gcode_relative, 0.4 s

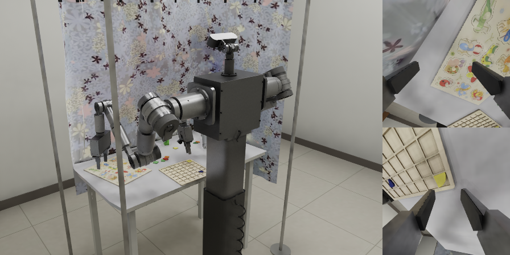R 364 -65 58, -25 -3 -97, 91 -35 -22, 34. L 467 428 100, 3 2 -100, 65 -76 0, 80. Camera -1029 1088 868, 72 -61 -34, -64 -76 0

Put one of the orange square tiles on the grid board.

T1 G91 G1 X115.8 Y-111.5 Z-10.0 A5.2 B-4.0 C-6.7 S34.8
